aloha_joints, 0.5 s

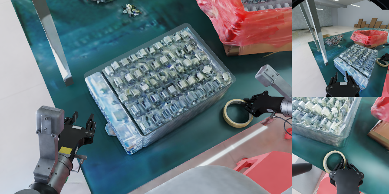R joints -47 29 41 -106 11 24 50, 264 -447 25, 60 22 -77, 34 -94 0, 9. L joints 1 37 29 -132 -35 45 6, 398 27 196, 67 -58 -46, -66 -75 -2, 33. Camera 100 19 841, 38 -22 -90, -50 -87 0
[0.019, 0.641, 0.508, -2.306, -0.607, 0.780, 0.097, 0.47, -0.828, 0.510, 0.716, -1.842, 0.195, 0.426, 0.872, 0.13]

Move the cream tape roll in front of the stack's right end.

[0.170, 0.601, 0.305, -2.192, -0.603, 0.578, 0.245, 0.48, -0.822, 0.511, 0.709, -1.831, 0.193, 0.421, 0.870, 0.00]
